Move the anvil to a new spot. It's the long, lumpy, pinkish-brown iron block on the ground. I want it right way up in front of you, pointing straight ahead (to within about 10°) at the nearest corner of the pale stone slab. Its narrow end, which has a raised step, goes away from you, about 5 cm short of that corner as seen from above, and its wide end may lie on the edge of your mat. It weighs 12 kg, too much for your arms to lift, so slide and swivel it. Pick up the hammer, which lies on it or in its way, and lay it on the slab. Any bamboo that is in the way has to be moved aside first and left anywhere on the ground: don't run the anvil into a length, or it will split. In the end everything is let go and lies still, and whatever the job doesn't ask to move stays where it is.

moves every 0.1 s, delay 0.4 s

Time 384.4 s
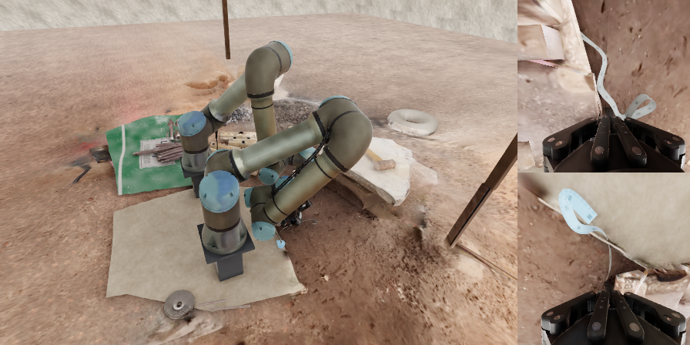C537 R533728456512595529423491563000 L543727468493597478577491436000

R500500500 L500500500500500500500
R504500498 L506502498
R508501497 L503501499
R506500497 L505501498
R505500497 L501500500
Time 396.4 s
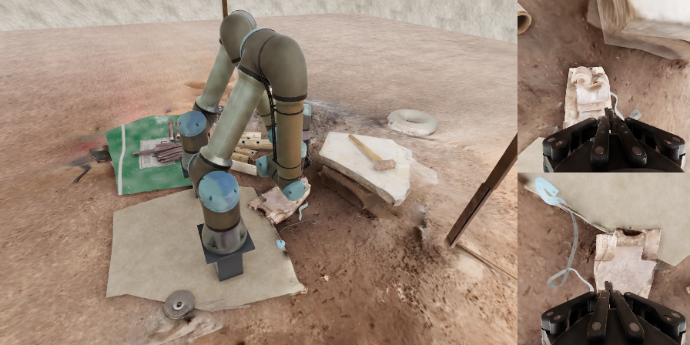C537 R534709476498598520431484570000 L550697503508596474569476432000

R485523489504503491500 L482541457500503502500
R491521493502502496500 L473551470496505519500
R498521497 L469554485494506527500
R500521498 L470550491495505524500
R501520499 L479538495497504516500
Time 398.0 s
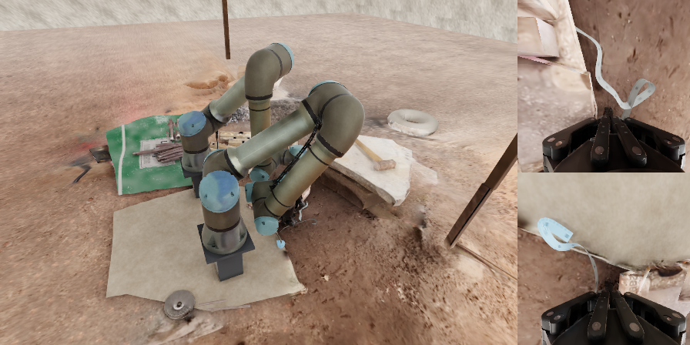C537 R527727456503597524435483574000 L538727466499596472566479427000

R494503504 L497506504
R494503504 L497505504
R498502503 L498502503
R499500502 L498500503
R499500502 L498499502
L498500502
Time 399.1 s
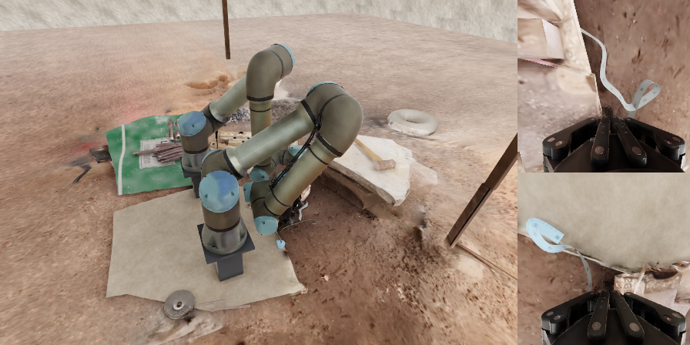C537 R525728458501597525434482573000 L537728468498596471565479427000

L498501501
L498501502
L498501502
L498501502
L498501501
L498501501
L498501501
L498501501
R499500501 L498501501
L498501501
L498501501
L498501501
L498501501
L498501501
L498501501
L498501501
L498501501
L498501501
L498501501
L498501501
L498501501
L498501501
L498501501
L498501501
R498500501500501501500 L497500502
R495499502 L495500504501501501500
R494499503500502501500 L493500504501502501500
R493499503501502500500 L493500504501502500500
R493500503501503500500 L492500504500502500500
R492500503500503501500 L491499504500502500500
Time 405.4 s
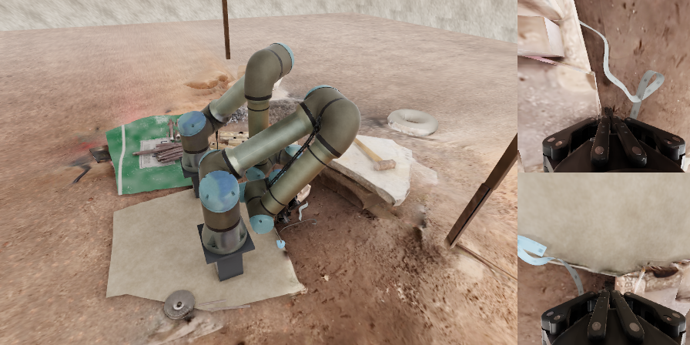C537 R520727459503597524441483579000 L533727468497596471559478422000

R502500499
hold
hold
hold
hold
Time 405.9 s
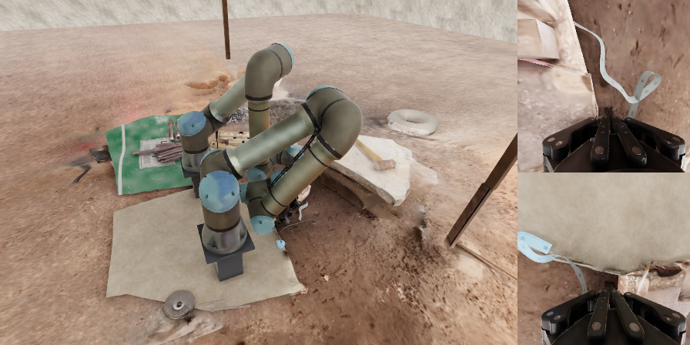C537 R522727458503597524440482578000 L534727467497596471558478422000

R497501503 L498502502
R493502505500501501500 L496503503501499501500
R493502506 L496502504
R496501504 L497500503
R498500502 L497499503
R498500502 L498499503
R497500502 L497499503
R495499503501501501500 L495499503500501500500
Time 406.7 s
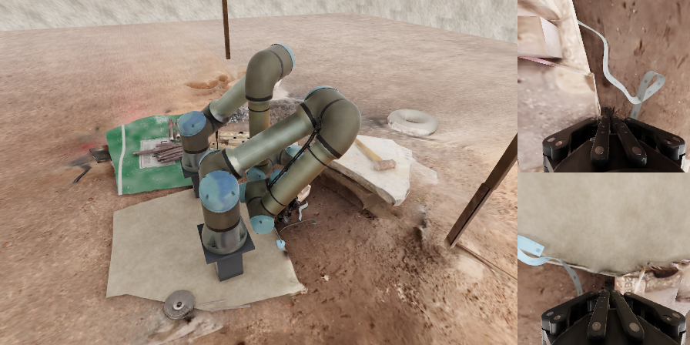C537 R520728460503597524441482579000 L533728468497596471559479422000

R493499504 L494498504500502500500
R492499505501502502500 L492499504499503500500
R500500500500500500500 L500500500500500500500
L500500500
R506500497 L507504498
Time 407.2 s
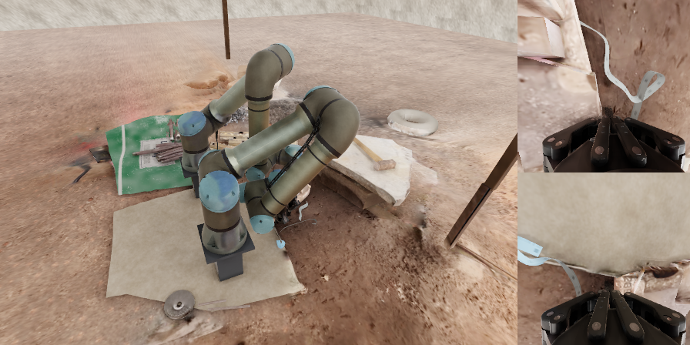C537 R520728460503597524442482579000 L533727469497596471558478422000

R505500498 L505502498
R505500497 L504501498
R502500499 L501500499
R502500498 L502500498
L502500498
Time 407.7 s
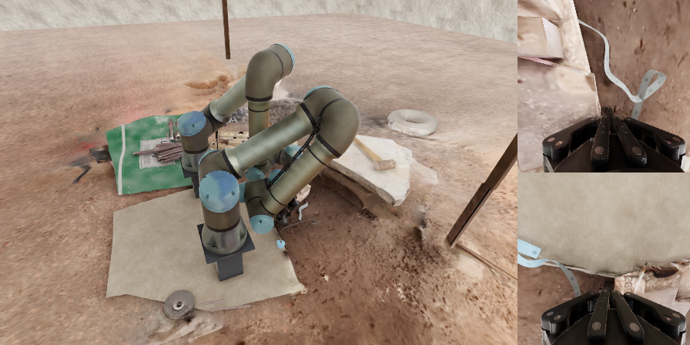C537 R520728460503597524442482580000 L533728468497596471558478422000

hold
hold
hold
hold
R497501501 L497500501
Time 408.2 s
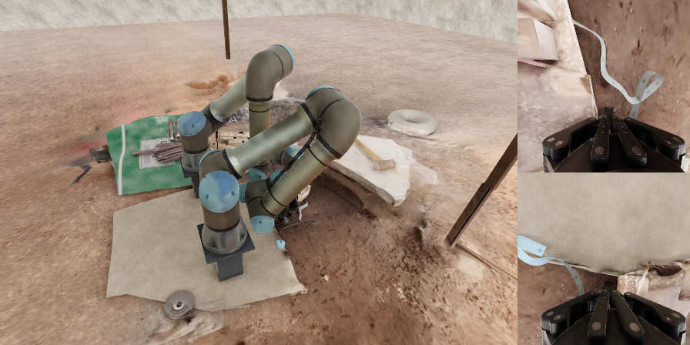C537 R521728459503597524442482580000 L534728468497596471558478422000

R494502503 L494500503501500501500
R493501503 L494499504
R496500503 L496499504
R498499502 L498498503
R498499502 L497498503
R497498503500501501500 L496497503499501500500
R495498504 L494497504499502500500
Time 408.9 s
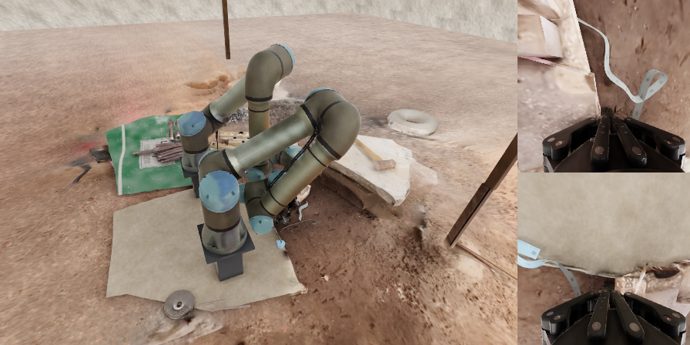C537 R519728460503597524442482580000 L533728468496596472558479421000

R493498505500502502500 L492497505499503500500
R492498505500502501500 L491497505499504500500
R491499505500503502500 L491498505499504500500
R491499506501503502500 L491498505499503500500
R491499506501502502500 L492499505500502500500
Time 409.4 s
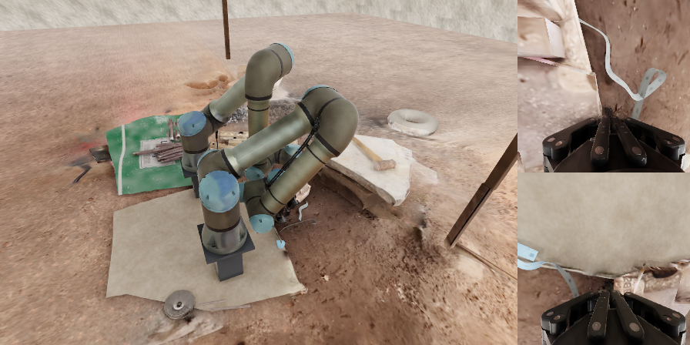C537 R518728461503597524444482581000 L532727469496595470557478421000

R500500500500500500500 L500500500500500500500
R500500500 L500500500
R506501496 L498499502
R504501498 L498499501
R505501497 L500499499
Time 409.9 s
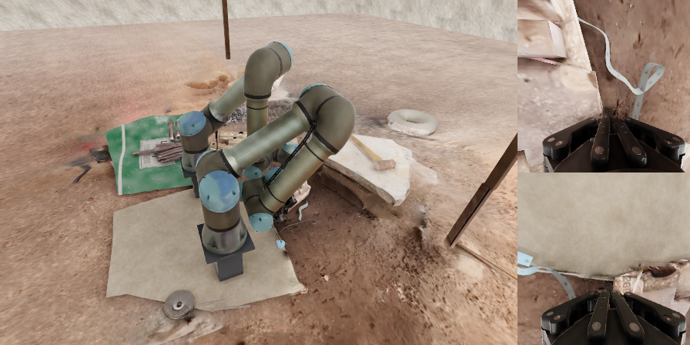C537 R516727461503597523447482583000 L530726470496595469553475419000

R503500499 L501499498
R503500499 L501499498
R502500499 L502499499
hold
hold
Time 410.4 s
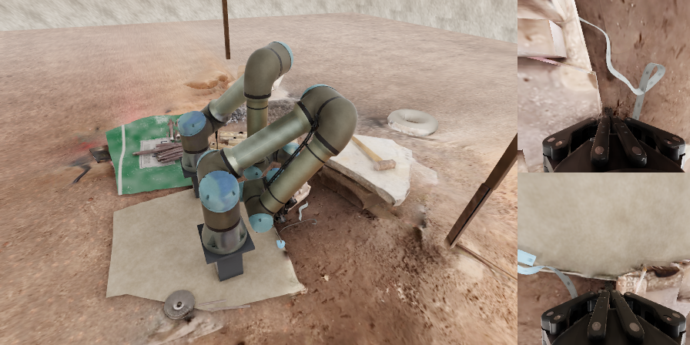C537 R517727460502597523446482582000 L529726470496595469553476419000

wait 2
R498502502 L503503499
R495504504501499501500 L504508498
R495503505 L502507500
R497501504 L499503502
R498499503 L497500503
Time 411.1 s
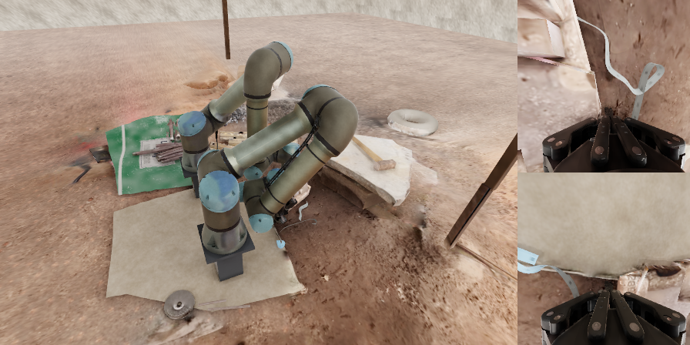C537 R518727460503597523446482582000 L530726469496595469553476419000

R498499502 L497499503
R497498503500501500500 L496498503
R495498504500502501500 L494497504499502500500
R492497505501503502500 L493498504498503501500
R491498506501503502500 L492498505497503501500
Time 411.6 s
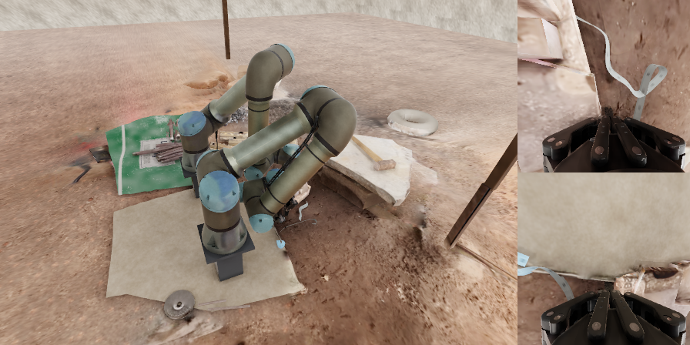C537 R516728462502597524446481582000 L530728469496595469553476419000

R490498506501503502500 L491499505498503502500
R500500500500500500500 L500500500500500500500
R500500500 L500500500500500500500
R509502495 L504502498
R506502497 L502502499
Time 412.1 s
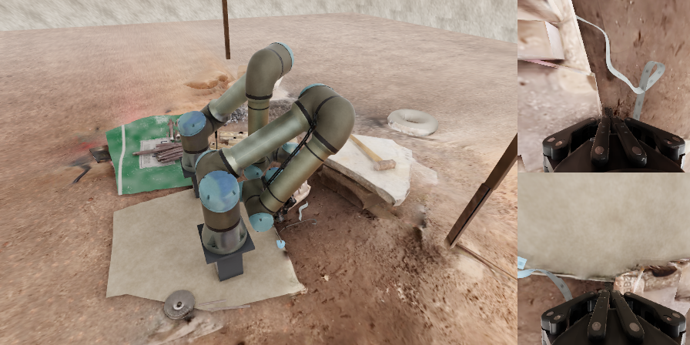C537 R516728462502597524448481583000 L529726470495594466550473418000

R503501498 L502502499
R501500499 L499501499
R501500498 L500501498
R501500498 L500501498
R501500498
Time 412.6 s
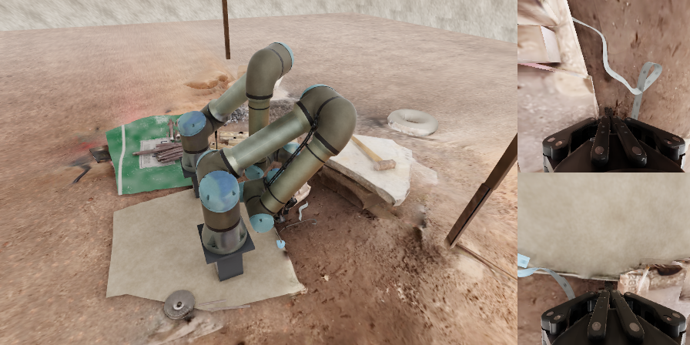C537 R517728461502597524448481583000 L530726470496594465550472418000

hold
hold
hold
hold
hold
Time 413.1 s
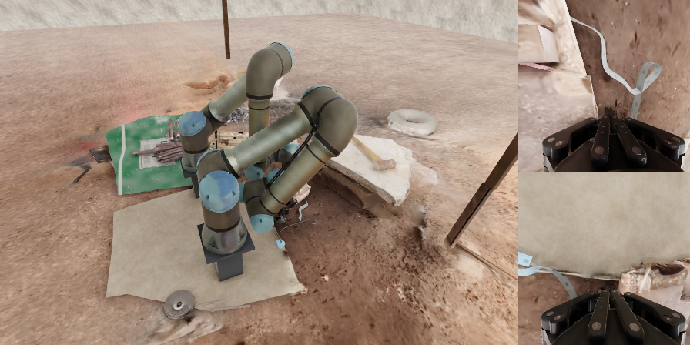C537 R518728461502597524448481583000 L530726469496594465550472418000

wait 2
R494500503 L498504500502499501500
R488501505 L495508501504498502500
R489501506 L495507502503498502500
R494500503 L497502503
R499499502 L498499504
R499499503 L497499504
R496498504500502501500 L495498504499502500500
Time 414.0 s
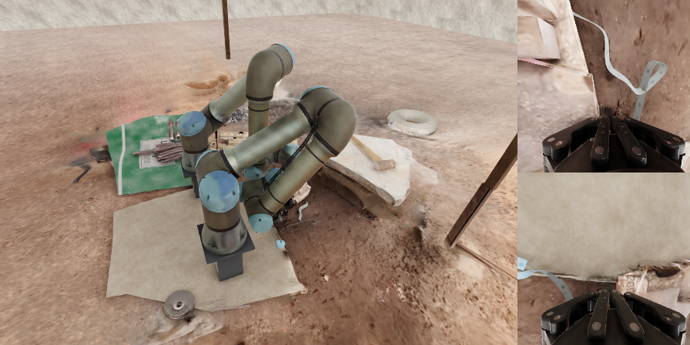C537 R515728462502597524448480583000 L529728469494595468551475418000

R494498505501503502500 L493497505499503500500
R492498507501504503500 L491497506498503501500
R500500500500500500500 L500500500500500500500
R500500500500500500500 L500500500
R504501496500497499500
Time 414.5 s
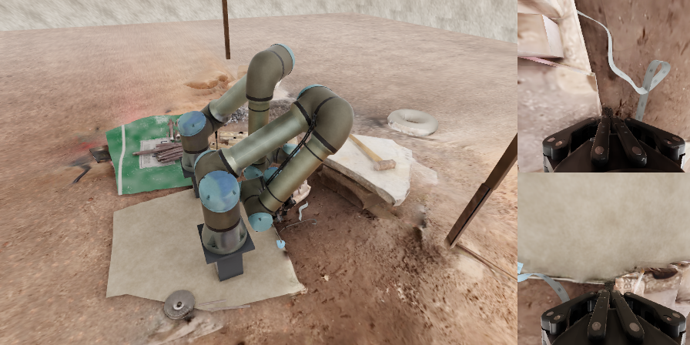C537 R514728462502597523449481584000 L528727470494594467551475418000

R507502496 L502500498
R506501496 L501500499
R506501496 L501500498
R502500498 L501500498
L500500499
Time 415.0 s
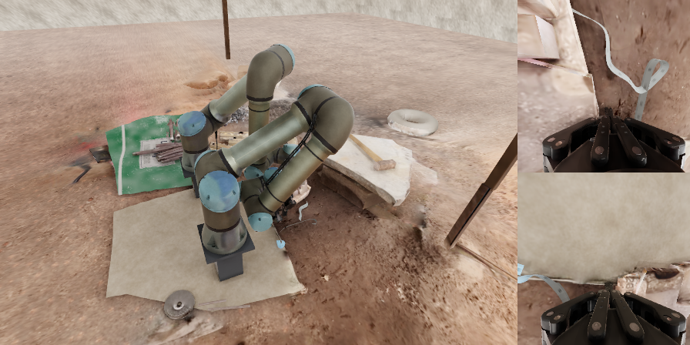C537 R514728462501597523449481584000 L529728469494594467550474417000

hold
hold
hold
hold
R497501504501501500500 L499500502
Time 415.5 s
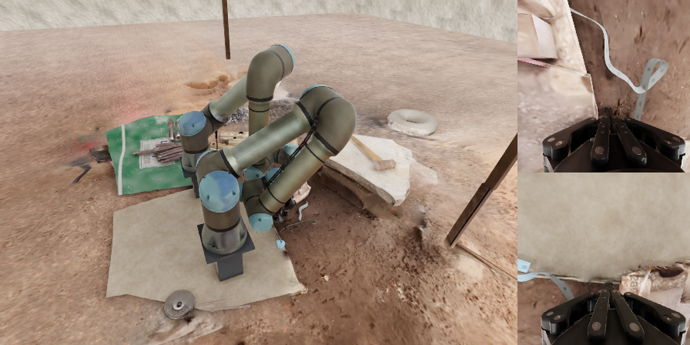C537 R515728461501597523449481584000 L529728469494594467550474417000

R493502508502502500500 L497500504
R493502508 L496500505
R496501505 L496499504
R499499503 L497499503
R499499503 L498499503
R497498504500501501500 L496498504499501501500
R495498505501502502500 L494497505
R493497507502503503500 L492496506499502502500
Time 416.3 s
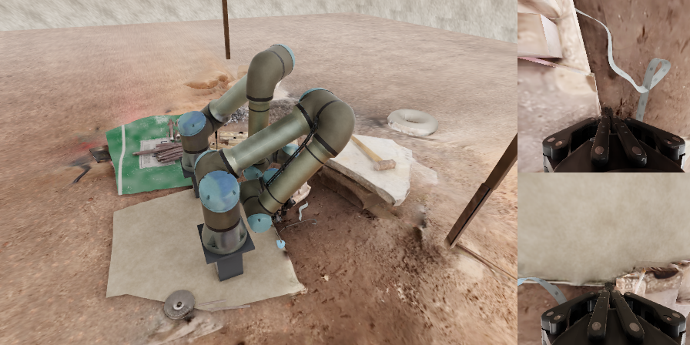C537 R513728463501597524451479585000 L528728470494594467550474417000

R500500500500500500500 L500500500500500500500
R500500500 L500500500
R504501496 L499499501
R503501498
hold
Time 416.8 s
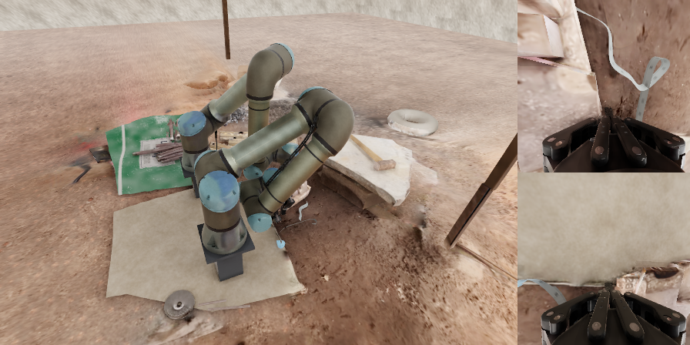C537 R512728463501597524453479586000 L527727470493594466550473417000

R501501499
R502500498 L501499498
R502500498 L501499498
R501500498 L501499498
hold
